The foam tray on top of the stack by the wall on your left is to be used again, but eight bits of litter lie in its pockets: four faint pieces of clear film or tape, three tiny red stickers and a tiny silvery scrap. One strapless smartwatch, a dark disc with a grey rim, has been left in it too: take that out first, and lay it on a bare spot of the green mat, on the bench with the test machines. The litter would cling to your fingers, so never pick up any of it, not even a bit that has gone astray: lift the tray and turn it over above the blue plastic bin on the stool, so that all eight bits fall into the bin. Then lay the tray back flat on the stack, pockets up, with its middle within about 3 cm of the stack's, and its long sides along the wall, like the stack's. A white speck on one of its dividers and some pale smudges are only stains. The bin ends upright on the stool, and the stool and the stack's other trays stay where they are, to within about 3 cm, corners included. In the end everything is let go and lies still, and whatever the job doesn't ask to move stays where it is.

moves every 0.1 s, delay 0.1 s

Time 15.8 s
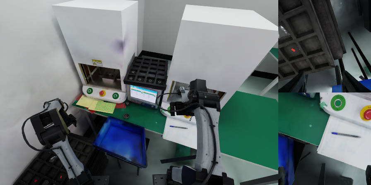C545 R557631341497590544600502502098 L381702349512599490558502581044

L481557502496480488500
L490553505498483489500
L495548507498485490500
L497532508500488493500
L497519509501491495500
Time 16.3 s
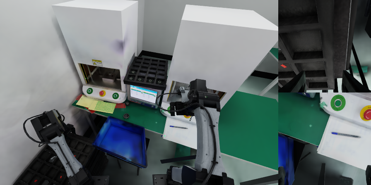C545 R557631341497590544600502502098 L375728346529595485538503592044

L498505507501494497500
L497497507502496498500
L497495505501498498500
L498495503
L499495502
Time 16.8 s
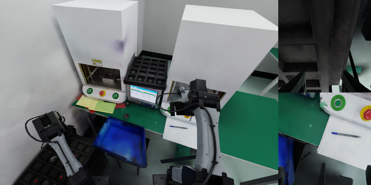C545 R557631341497590544600502502098 L375732348531594487534501594044

L500495499500498498500
L501496498
L502497498
L502497499
L501498500
